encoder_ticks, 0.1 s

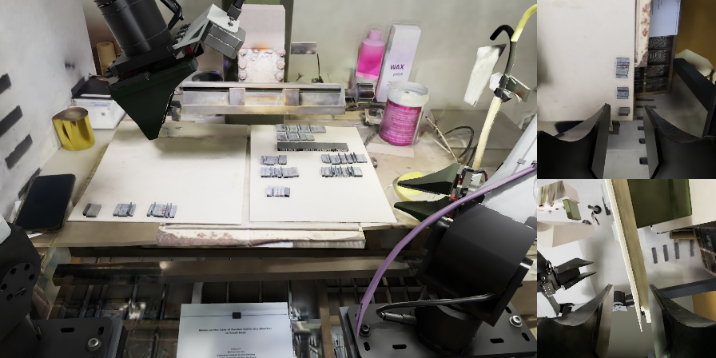R joints -49 147 70 -78 -75 -55, 259 -289 2, 58 81 -11, -22 2 -97, 35. L joints -26 83 74 -73 20 67, 220 90 162, -4 -36 -93, -100 8 1, 34. Camera -246 2 416, 80 -10 -60, -9 -100 4
1490,3715,2842,1159,1193,1427,35,1749,2993,2887,1219,2276,2810,34

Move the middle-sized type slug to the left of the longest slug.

1465,3708,2838,1170,1205,1421,36,1749,2993,2887,1219,2276,2810,32
